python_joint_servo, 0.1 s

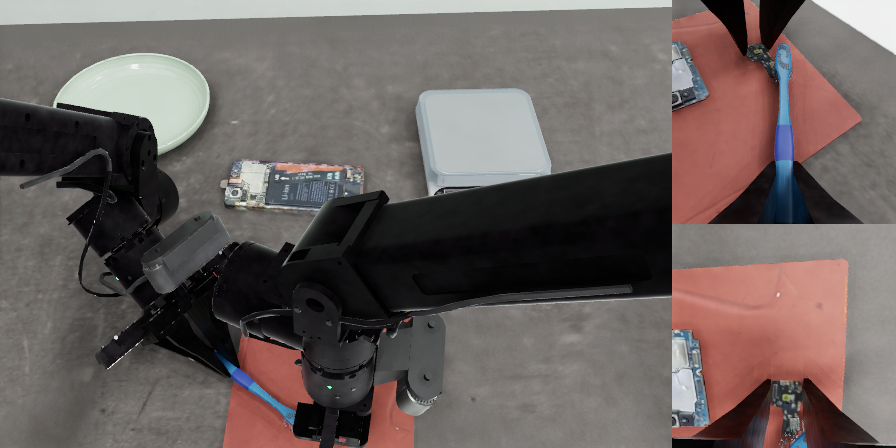R joints 62 111 76 -54 3 164, 181 3 15, 0 0 -100, -97 23 0, 19. L joints -16 123 80 -76 44 127, 243 105 20, -57 -55 -61, -73 68 7, 10. Camera -75 21 612, 63 -5 -78, -7 -100 0
right.servo_j([1.077, 1.937, 1.327, -0.934, 0.046, 2.856])
right.gripper.move(0.019)
left.servo_j([-0.284, 2.152, 1.402, -1.320, 0.767, 2.209])
left.gripper.move(0.010)

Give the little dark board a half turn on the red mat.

right.gripper.move(0.014)
left.servo_j([-0.290, 2.166, 1.435, -1.324, 0.755, 2.200])
left.gripper.move(0.000)
